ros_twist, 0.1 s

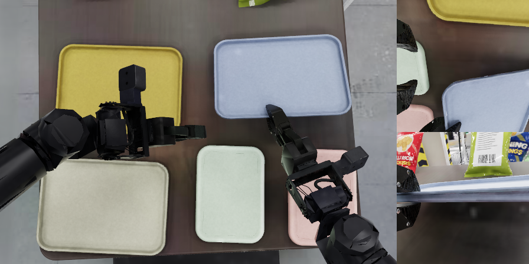R 440 -185 -75, 81 30 -51, -52 -7 -85, 12. L 388 -14 -61, 3 -60 -80, 2 -80 60, 43. Camera 300 -8 851, 10 -1 -99, -4 -100 1

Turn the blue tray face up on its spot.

right_twist: {linear: {x: -0.023, y: -0.002, z: -0.100}, angular: {x: 0.20, y: 0.13, z: -0.07}}
right_gripper: {position: 0.000}
left_twist: {linear: {x: -0.015, y: 0.062, z: -0.057}, angular: {x: 0.06, y: 0.03, z: -0.05}}
left_gripper: {position: 0.044}
